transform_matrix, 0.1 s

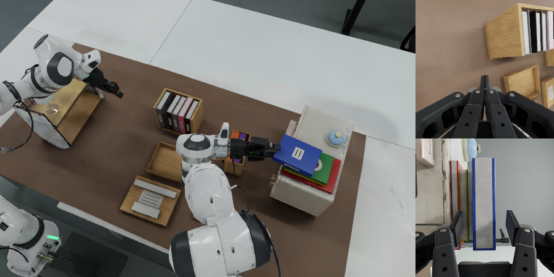R 548 -377 254, 30 -95 2, -1 2 100, 54. L 591 290 201, 21 -50 -84, -14 -87 48, 1. Camera 5 -341 1189, 46 19 -87, 38 -93 0
right matrix: 0.953 -0.010 0.304 0.548 0.304 0.017 -0.953 -0.377 0.004 1.000 0.019 0.254; gripper: 0.054
left matrix: 0.967 -0.140 0.213 0.591 -0.016 -0.867 -0.499 0.290 0.255 0.479 -0.840 0.201; gripper: 0.001

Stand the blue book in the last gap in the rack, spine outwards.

right matrix: 0.948 -0.002 0.320 0.552 0.320 -0.006 -0.947 -0.386 0.004 1.000 -0.005 0.254
